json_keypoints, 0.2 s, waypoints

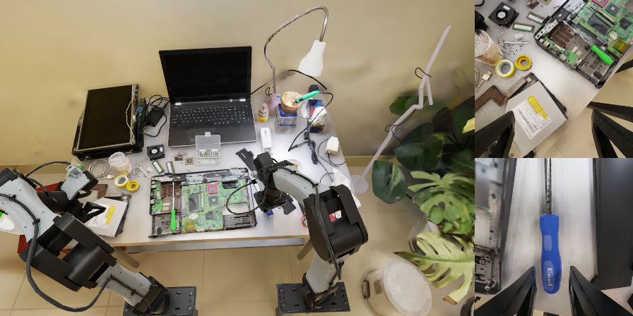R 289 -120 32, 2 1 -100, 39 -92 0, 35. L 251 414 194, 40 -41 -82, -70 -71 2, 77. Camera -84 4 904, 56 -2 -83, -3 -100 0
{"right": {"points": [286.4, -121.7, 152.0, 278.2, -95.1, 32.1, 299.5, -145.8, 32.0]}, "left": {"points": [202.8, 462.9, 292.3, 216.5, 378.8, 194.8, 284.7, 448.3, 193.1]}}

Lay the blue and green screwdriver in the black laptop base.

{"right": {"points": [287.0, -120.0, 137.0, 274.4, -94.7, 17.1, 296.0, -146.3, 16.9]}, "left": {"points": [202.7, 462.9, 292.2, 216.5, 378.7, 194.7, 284.8, 448.4, 193.1]}}
